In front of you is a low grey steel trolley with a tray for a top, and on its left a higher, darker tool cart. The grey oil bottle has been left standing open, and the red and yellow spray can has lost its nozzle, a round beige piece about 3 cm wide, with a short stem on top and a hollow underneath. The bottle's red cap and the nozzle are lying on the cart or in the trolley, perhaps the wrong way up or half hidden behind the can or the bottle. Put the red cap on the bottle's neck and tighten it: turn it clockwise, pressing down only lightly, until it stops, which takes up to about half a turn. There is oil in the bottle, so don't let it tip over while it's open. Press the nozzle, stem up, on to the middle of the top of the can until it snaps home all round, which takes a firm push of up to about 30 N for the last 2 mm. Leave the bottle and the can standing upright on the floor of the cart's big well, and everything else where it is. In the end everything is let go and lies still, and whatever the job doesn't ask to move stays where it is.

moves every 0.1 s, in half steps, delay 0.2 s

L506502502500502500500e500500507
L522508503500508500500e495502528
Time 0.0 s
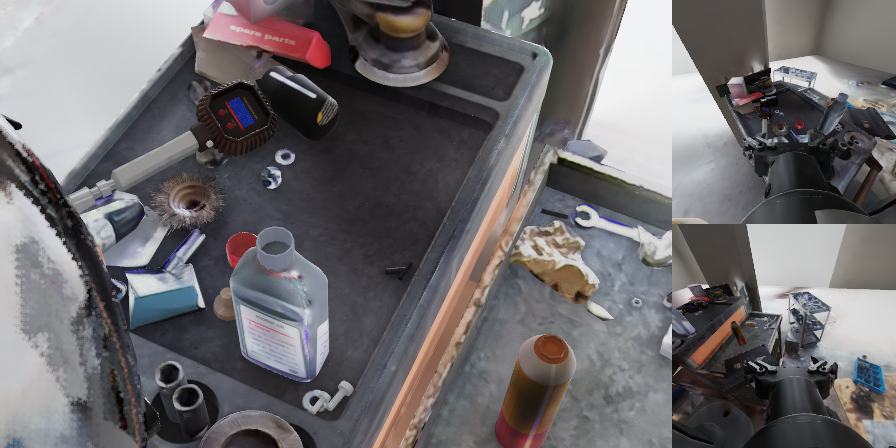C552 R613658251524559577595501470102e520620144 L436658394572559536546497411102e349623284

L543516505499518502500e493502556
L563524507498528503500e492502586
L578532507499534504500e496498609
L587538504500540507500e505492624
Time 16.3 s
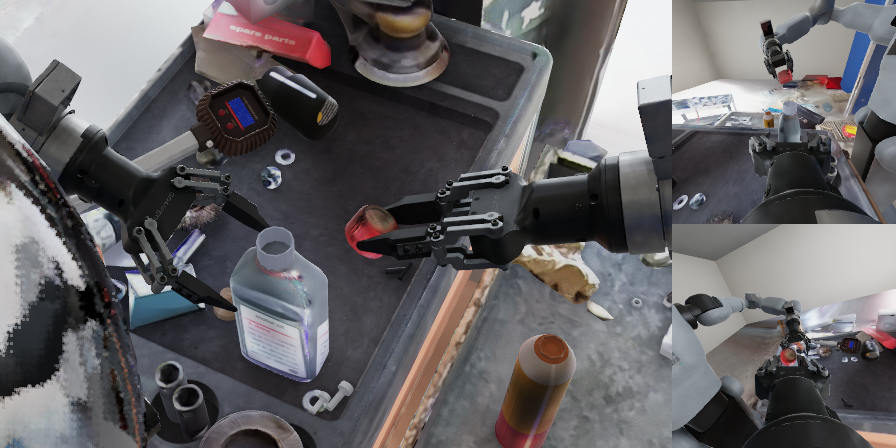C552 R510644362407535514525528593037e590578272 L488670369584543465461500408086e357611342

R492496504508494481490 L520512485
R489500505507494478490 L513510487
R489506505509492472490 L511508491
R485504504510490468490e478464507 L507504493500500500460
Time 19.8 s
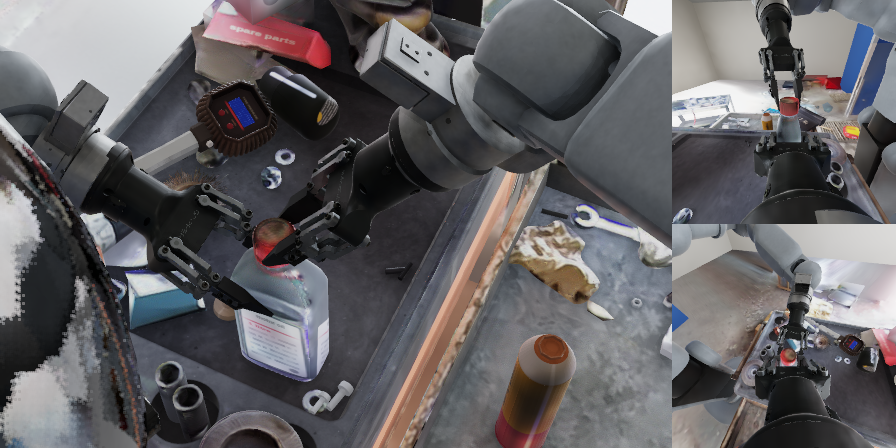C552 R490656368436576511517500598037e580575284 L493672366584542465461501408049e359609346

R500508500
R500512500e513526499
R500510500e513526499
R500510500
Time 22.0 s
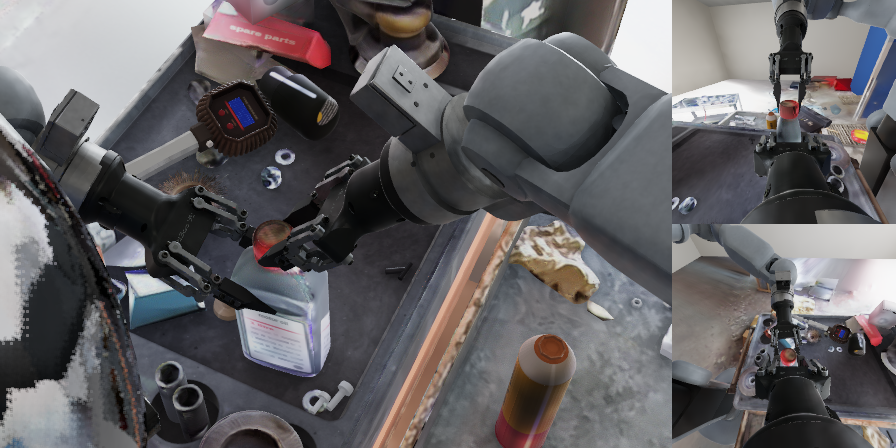C552 R490657369439575525538500592037e586580279 L493672367586542472469501405049e357611341

R503504492499536497490 L500500493500488500490
R501504491499536497490 L500500493499488502490
R501504491498536499490e490468493 L500500493497488501490
R501504491500536500490e479452498 L500500493498488499490
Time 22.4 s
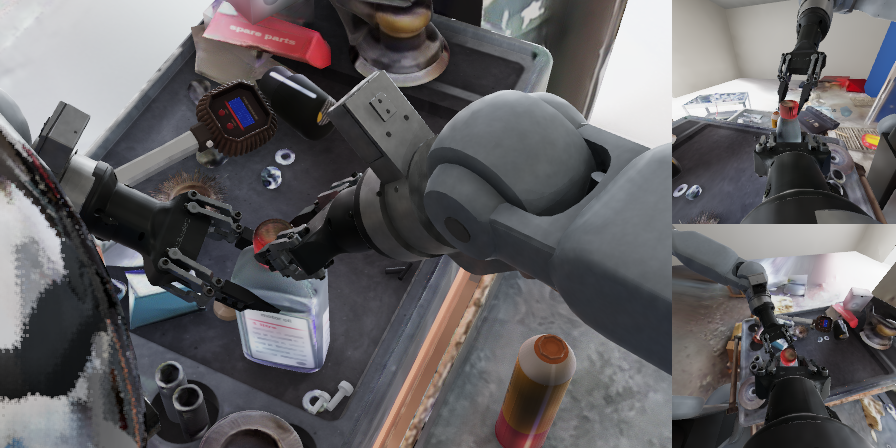C552 R490657369449575541563500578037e588576275 L493672367589542481478501402049e354613336

R503504492499536497490 L500500493498486499490
R502504494499536497490 L501500496499486502490
R501504496499536497490 L501500496499486502490
R499504494498536499490e473482525 L499500497500486500490
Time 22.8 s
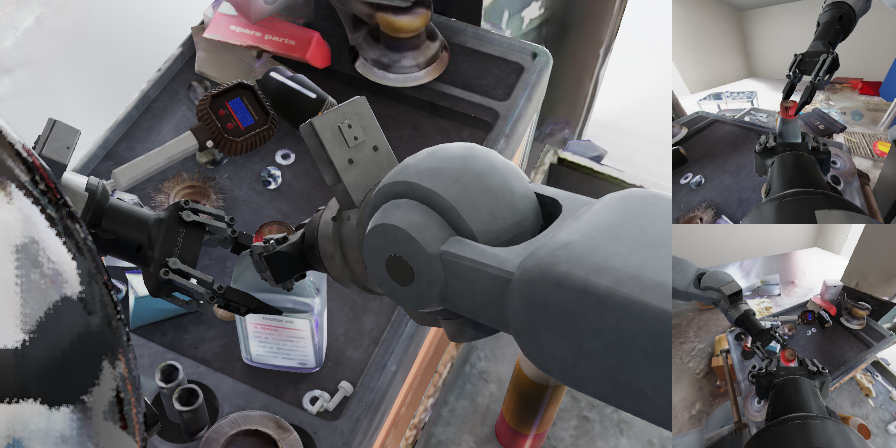C552 R491657369462575554582501557037e586571274 L493672367590542489488501401049e352614330

R499504494500536500490e472490530 L499500497500486500490
R501504496501538498490 L500500500500486500490
R499504497498538499490 L500500500500486500490
R499504497498536499490 L501500503500486500490
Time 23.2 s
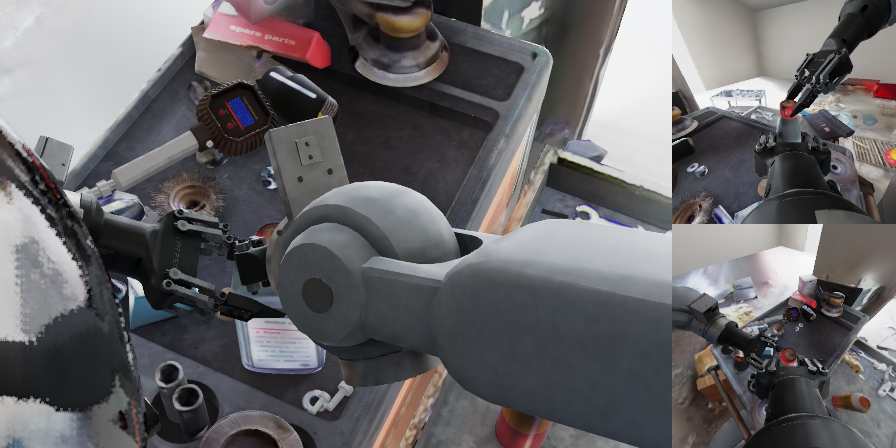C552 R491657368480575563596500529037e580568280 L493672367591542499499501400049e350615323

R501502498500538500490e473538550 L501500503500486500490
R500502500500522500490e491540535 L501500503500492500490
R494502501499506502490
L499500504
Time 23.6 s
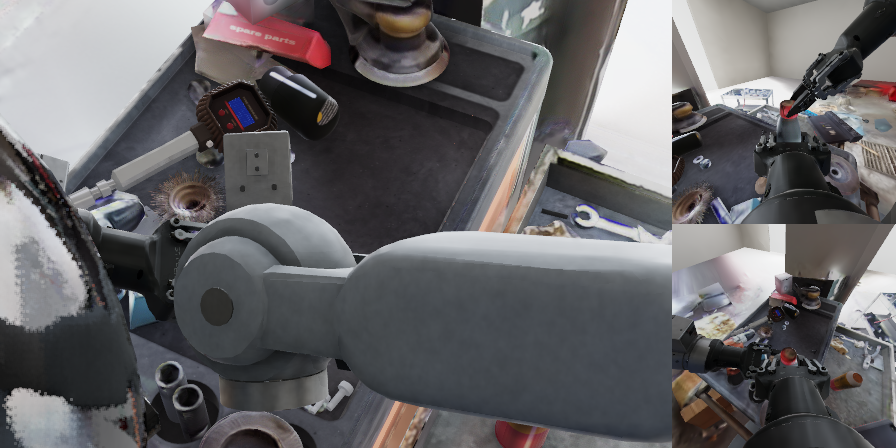C552 R492657368498575566600499504037e574570288 L493672366591542507507501400049e349615319

L499500504
L499500504
L499500504
L499500504
L499500504
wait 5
R499502502499500502533 L498500503500498500533
R499502502499500502533 L498500503500498500533
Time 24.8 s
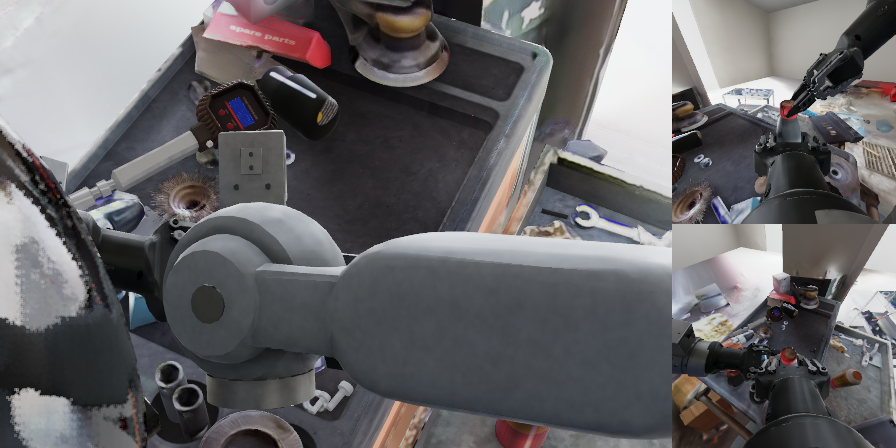C552 R492657368499576566600499503037e574572289 L493672366591542508508500400049e348615319

R500502500500500500529 L501498503500500500529
R502500501500500500512 L503496499500500500511
L503496499
L503494499
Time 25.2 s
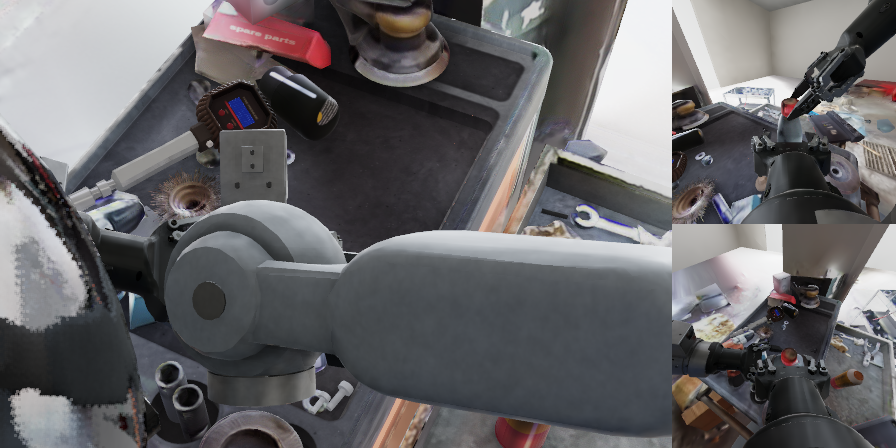C552 R491658368498576565600500503066e574572289 L493673367590543508509500400079e348615318

L502494501
L502496501
R501490491 L473486496
R502478482 L446474494
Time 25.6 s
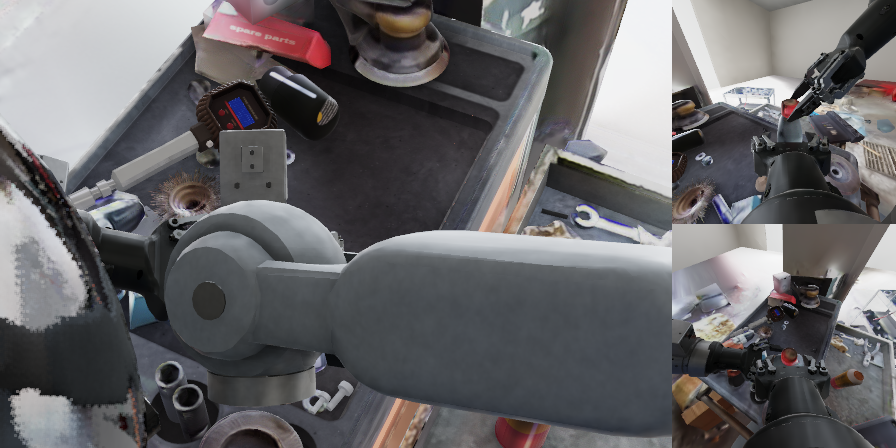C552 R491658368498576565600500503068e574572289 L493673367590543508509500400080e348615317

R499480484e517524497 L455482498
R499478484e518532498 L457482499
R496480478 L444476493
R496472478 L432472497
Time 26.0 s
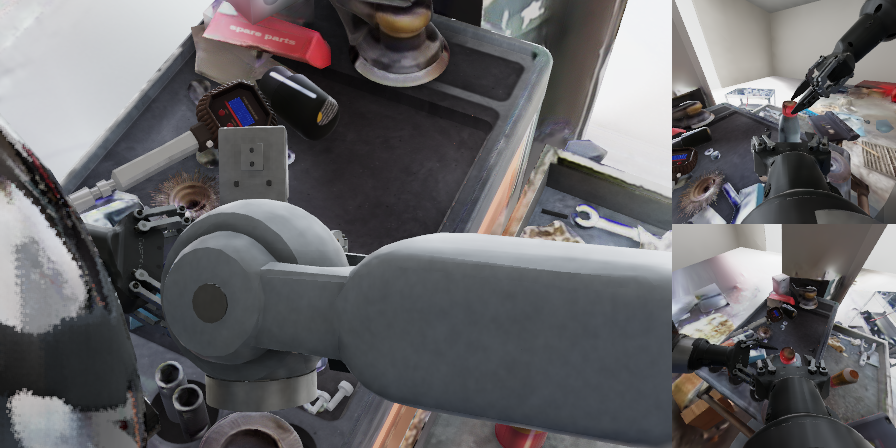C552 R492655366499576565600499503068e576573288 L485669366590542508509500400080e347615307

R499480484 L454482500
R517478475503498499523e528508473 L469494510502504508460
R536474462504496501523e549512449 L470500516502510518460
R548486458506492502517 L474510528503510521460
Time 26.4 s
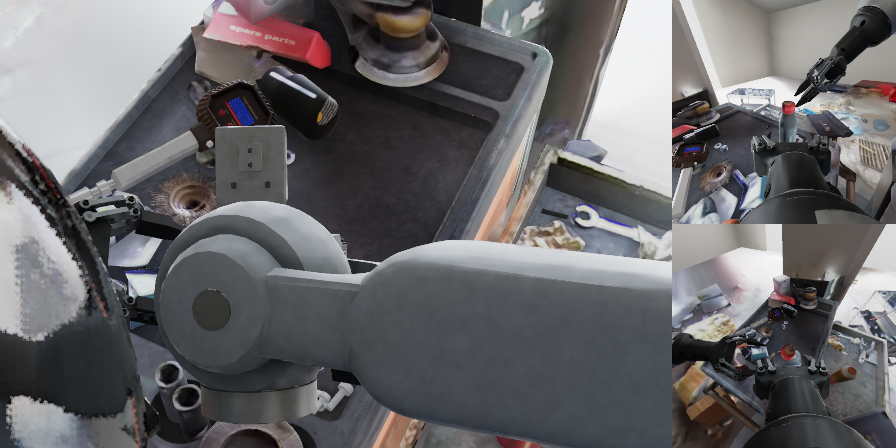C552 R493651362498576565600500503071e579574285 L475664365590543507508500400076e346614296

R558502462506492502505 L480520532503510521480e500500556
R563516461503494502500 L481526531501510523491e503502560
R564524464503494502500 L486524534503510521500
R566528467504494501500 L490528532503512521500
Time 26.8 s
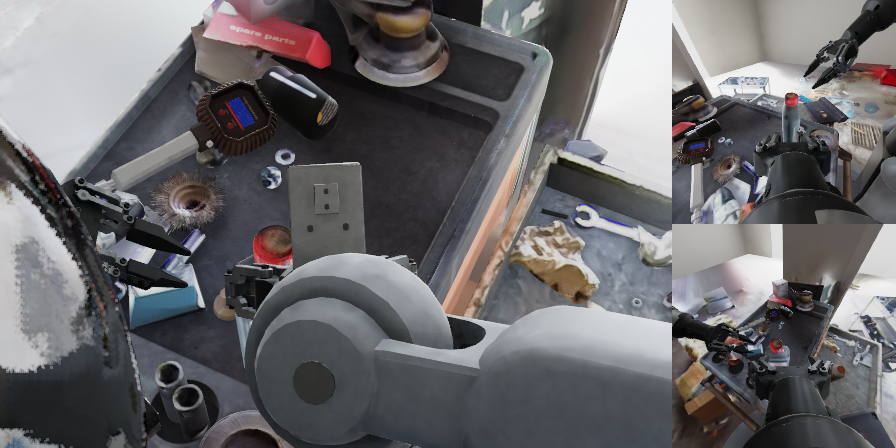C552 R503649355494573568600500508091e590578272 L470667369583556501500502400033e346612305

R565532469503494499500 L491530530501512523500
R562536472502494501500 L494532530501510523500
R563538475503494502500 L495532528501510523500
R566540475503496502500 L496534527501510523500
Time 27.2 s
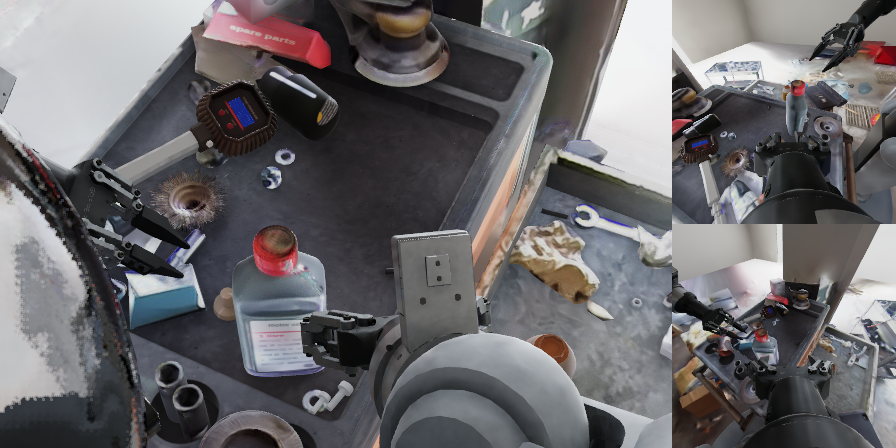C552 R515654350490570571599500513091e600584253 L469672375573568496491503400032e348610319

R563542475503496502500 L499534526503510521500
R562542480503496502500 L503536521501512523500
R562544480501496503500 L502536518501512523500
R565546484502496501500e498512421 L504528515500508517500
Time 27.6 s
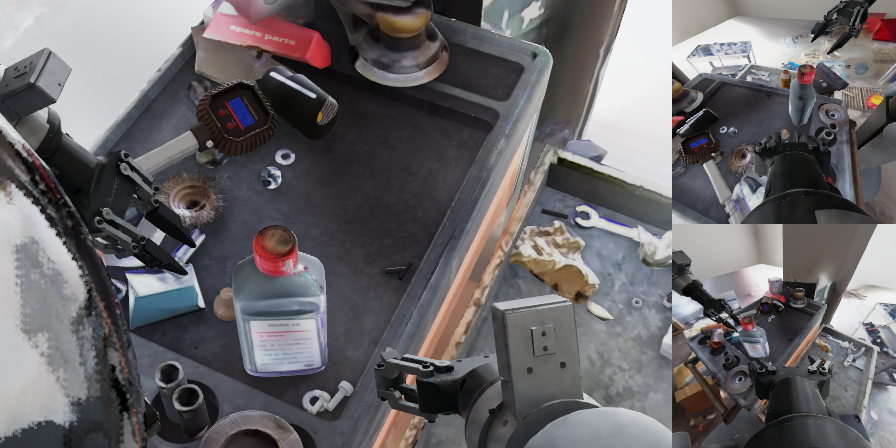C552 R528661346486567573598500518091e605592233 L469679380561579491483502401032e352607332

R567546487503496502500e494508431 L504524508500506514500
R567546487503496502500 L504522505501506513500
R566546492504498501500 L503512502500504507500
R563550492504498501500 L499504502
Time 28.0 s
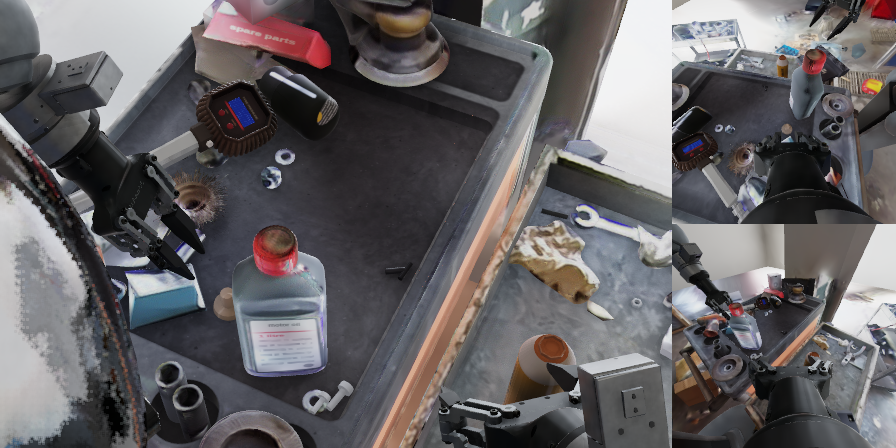C552 R539669343481565574597501524091e604596218 L470684382550586489477501403032e357606343

R561552493503496502500
R563554497503496502500
R563554500503496502500
R560556500502496501500 Le499510497
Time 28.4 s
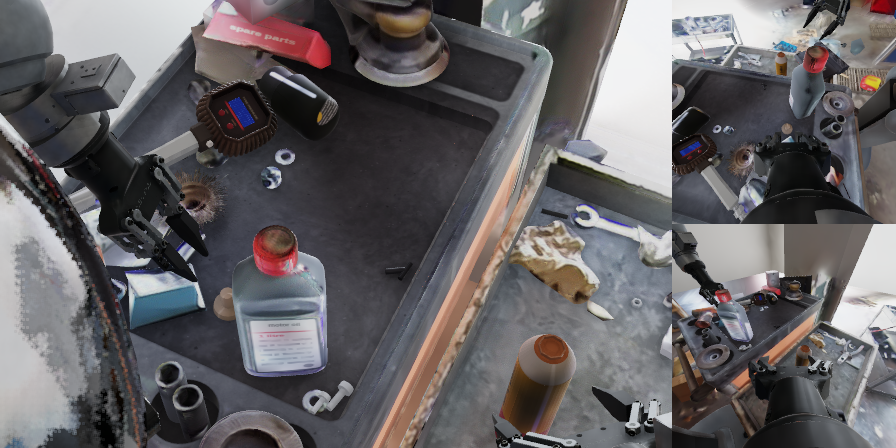C552 R550678342478562575596501528091e603600210 L470685382549586488475500403032e359606345

R555556508503496499500 Le499510497
R544552513503496499500
R533546513503496499500
R526538511
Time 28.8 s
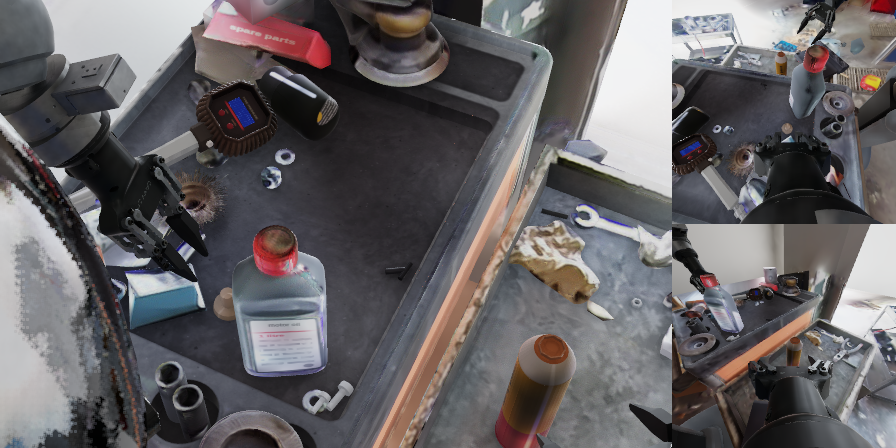C552 R561688343474560576595500532091e603602209 L470685382548587488475500403032e359607345

R517528507502498501500e506492526
R508522510e506488531
R504518512
R501514513500498500500
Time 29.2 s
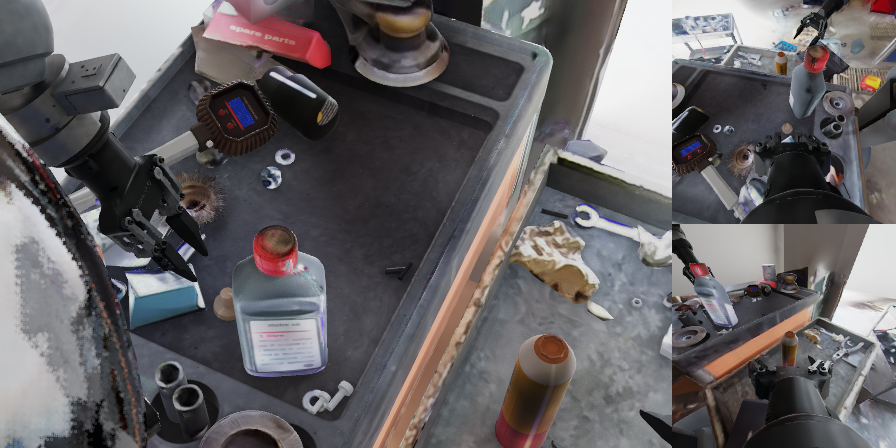C552 R565695345472558576594500534091e604603214 L470685383549587488475500403032e359607345

R499510512
R500510510502498501500
R499508509e503490524
R500508507e503486524
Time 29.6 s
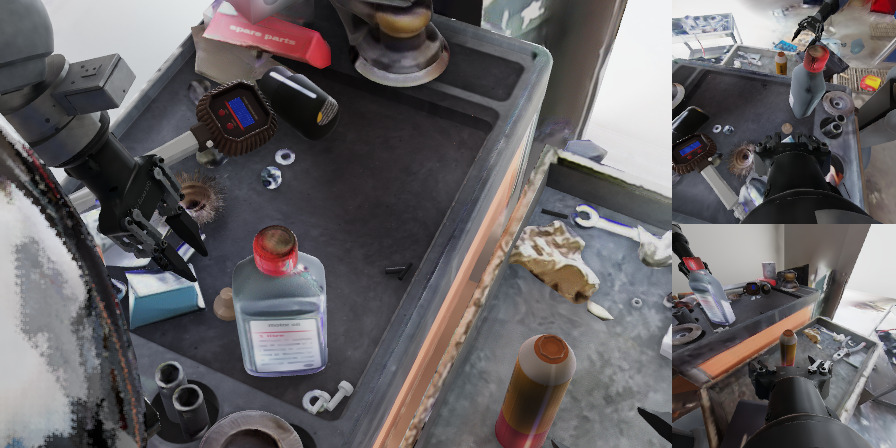C552 R565698347471558576594500535091e605603218 L470685383548587488475500403032e359607345

R502506508
R502506508
R501504506
R498500503
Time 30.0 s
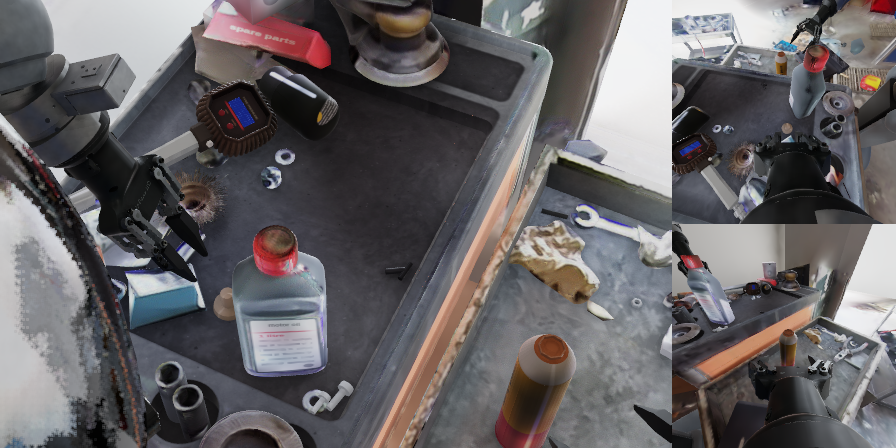C552 R565699348471558576594501535091e605601221 L470685383548587488475500403032e359607345

hold
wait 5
R491518523 L511522498
R483536546 L522542496
R481542550 L524548490
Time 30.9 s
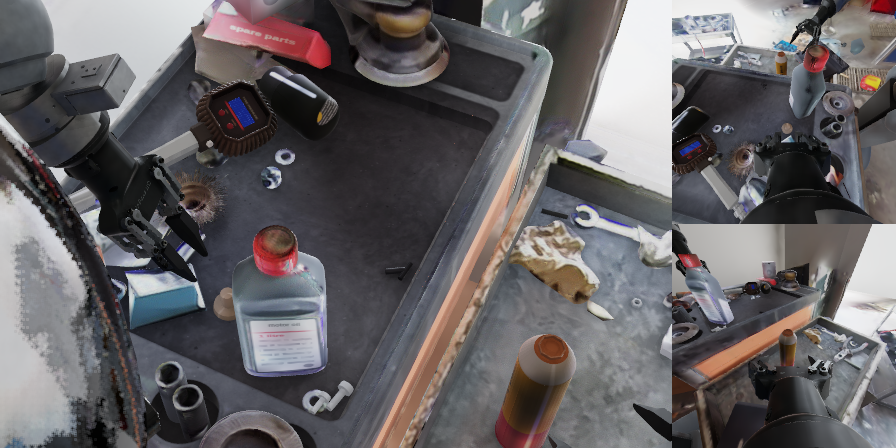C552 R565700350471558576594500535091e605602224 L470686383548587488476500403032e359607346

R482540551 L521540490
R483542554e493510588 L520534492
R485534543e493500578 L515524493
R491530530 L509518497
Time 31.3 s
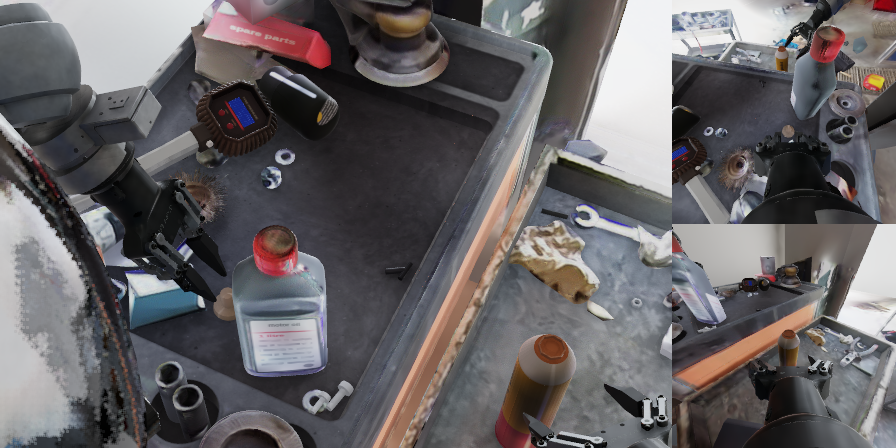C552 R561708360471557577594501535091e605606236 L475694382548587488476500403032e362606350

R497526529 L508514498
R494520523 L507508497500500500469
R496512517e491490538 L502504497500500500469
R502504508501500498460e494484527 L502500497500500500480
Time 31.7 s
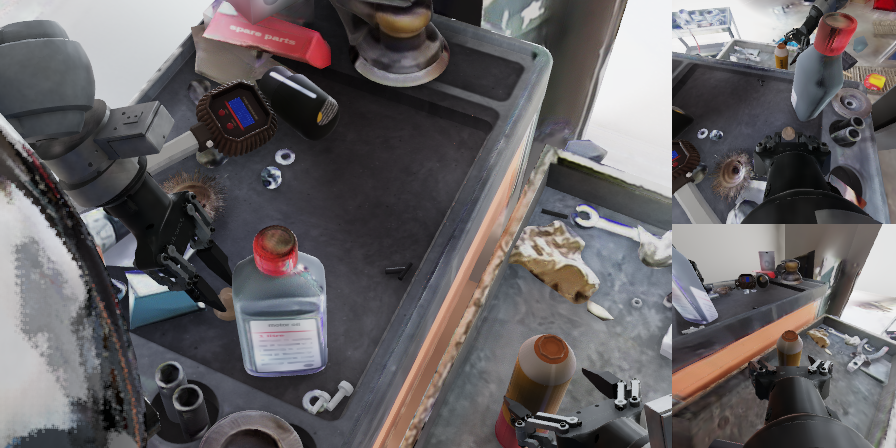C552 R559713366471558576594501535091e604607247 L476697381548587488476500403032e363605352

R502504501499498497460 L502500497500500500489
R504502498501500498460 L502500497500500500489
R503502499500500500460 L502500497500500500489
R501502498500500500460
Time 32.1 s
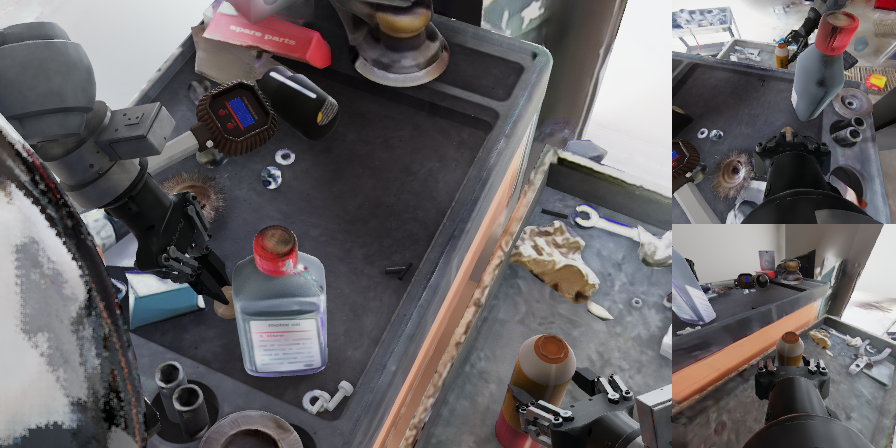C552 R558714368471557577593500536061e603606252 L476698381548587489476500403013e363605352

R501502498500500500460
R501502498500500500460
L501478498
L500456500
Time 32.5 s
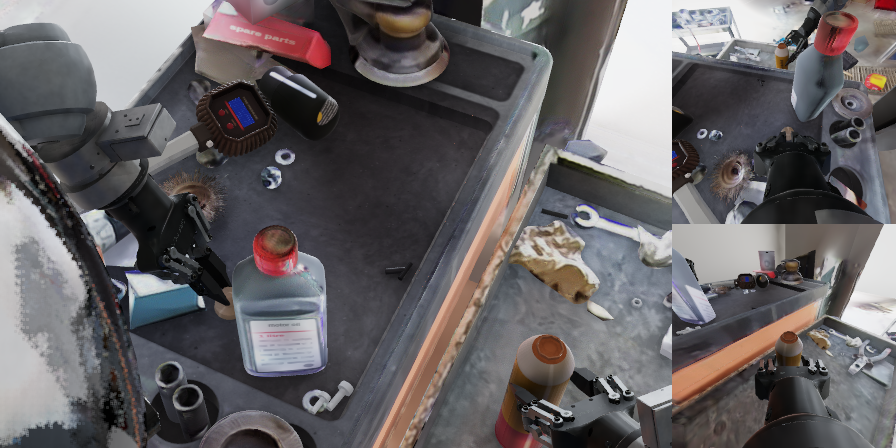C552 R558714368471557577593500536059e603606252 L477698381548587489476500403013e363605352

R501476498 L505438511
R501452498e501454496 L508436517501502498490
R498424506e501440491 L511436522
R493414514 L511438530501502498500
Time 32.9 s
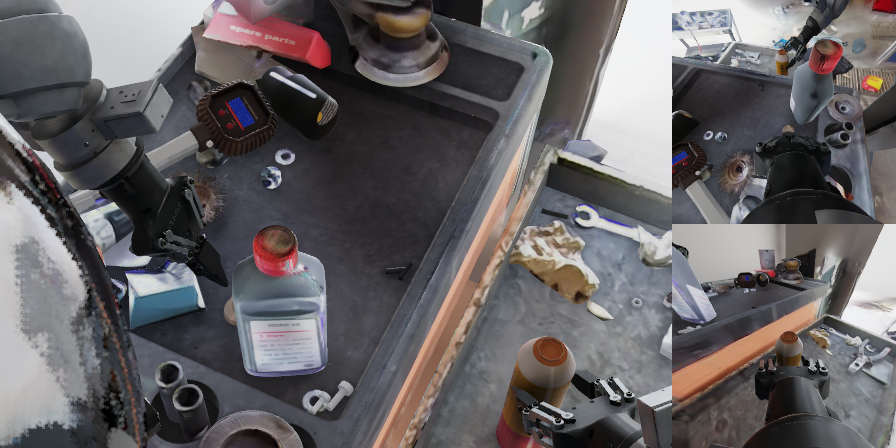C552 R558713367471558576594501535059e603605251 L477689381548587487476499403000e363606351

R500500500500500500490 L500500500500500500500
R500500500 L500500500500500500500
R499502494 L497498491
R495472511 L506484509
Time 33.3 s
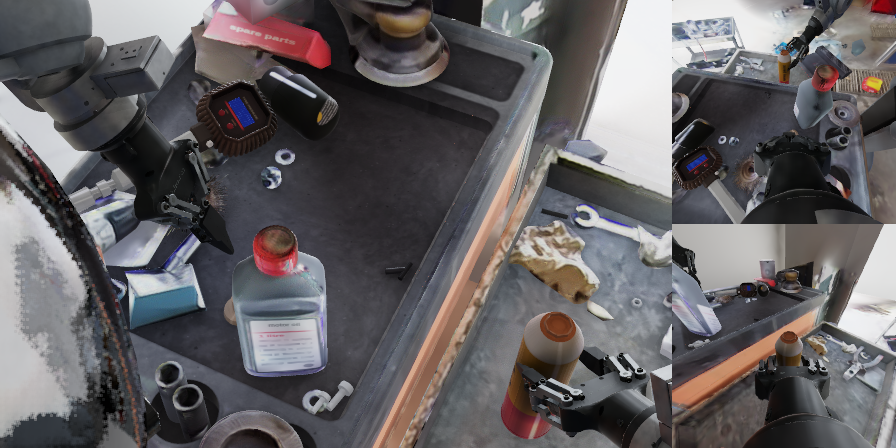C552 R558706367471559576594500535059e603598250 L478683383548587487475499403000e364606352

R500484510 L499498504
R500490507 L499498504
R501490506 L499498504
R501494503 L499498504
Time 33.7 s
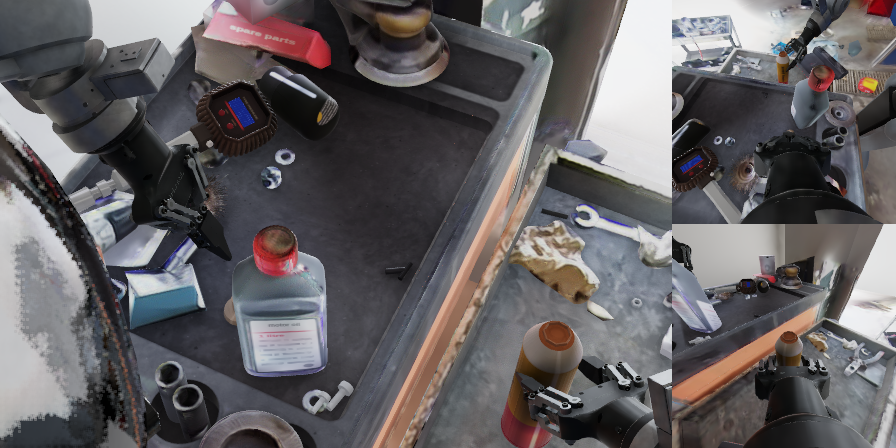C552 R558705367471559575594500535059e603598250 L478682382548587486474499403000e364606352

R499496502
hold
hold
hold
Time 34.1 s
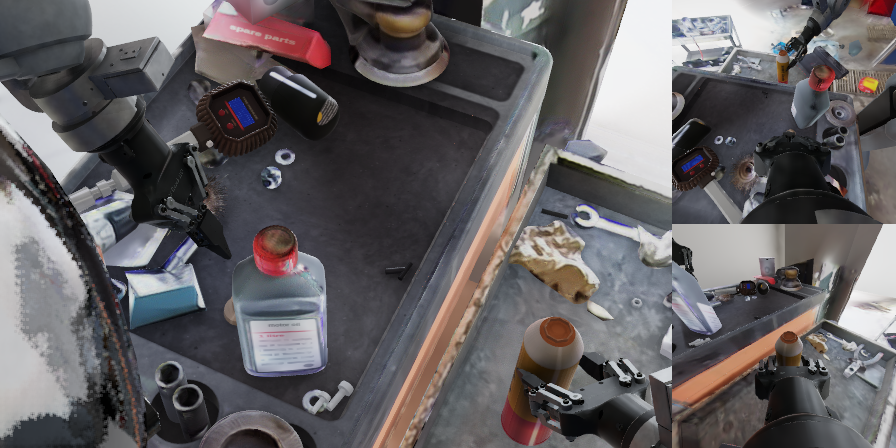C552 R558704367471558576594500535059e603597249 L478682383548587486474499403000e363606352

hold
R500474500 L496504499500500500535
R500450500 L489508498501498498535
R498430506 L483514493503498499529
R494428508 L479518488502498501510
R488426511 L485514490
R487428513 L490510493
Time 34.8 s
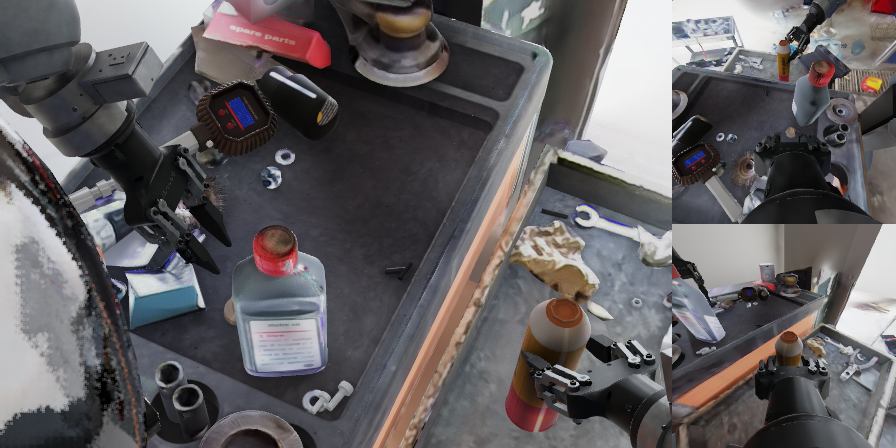C552 R558697368472559576594501535059e603593247 L476683383549587488475501403034e362606350

R487434513 L492508494
R492458509e500490486 L493508495
R492468509e501496491 L496506495
R492472509 L498506496
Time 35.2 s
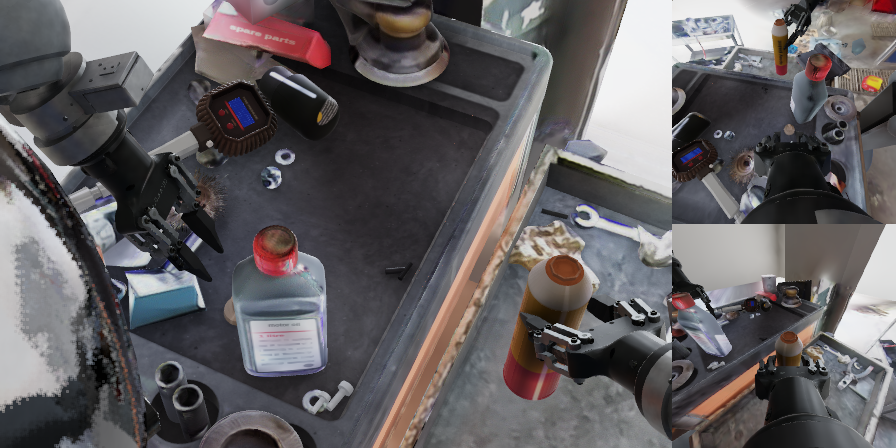C552 R556682370471558576594500535059e603585244 L474684382549587489476501403035e360607348

R490468510 L497504498
R490474510 L497504498
R490482508 L498504496
R492486504 L498504496
